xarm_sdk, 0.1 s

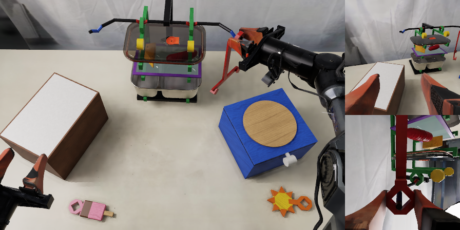R 525 -184 296, 66 71 -24, -73 68 1, 38. L 192 255 321, 97 -18 -17, -19 -98 -3, 58. Camera -20 -20 849, 50 0 -86, 1 -100 0
right.set_servo_cartesian([525.2, -184.4, 295.8, 177.9, 76.0, -134.8])
right.set_gripper_position(308)
left.set_servo_cartesian([192.2, 254.6, 320.8, -171.0, -80.0, -19.9])
left.set_gripper_position(476)

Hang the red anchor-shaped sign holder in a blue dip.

right.set_servo_cartesian([533.6, -180.7, 298.0, 178.4, 76.7, -135.2])
right.set_gripper_position(206)
left.set_servo_cartesian([192.2, 254.8, 320.9, -171.1, -80.1, -19.8])
left.set_gripper_position(487)
